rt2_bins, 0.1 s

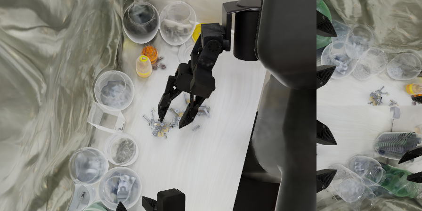R 187 33 246, 14 71 -69, 98 0 20, 48. L 218 268 279, 55 -24 -80, -80 -42 -42, 56. Camera 183 169 1049, 6 -20 -98, -96 -29 0

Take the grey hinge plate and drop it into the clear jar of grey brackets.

1 128 128 128 128 128 128 137 128 128 128 128 128 128 116
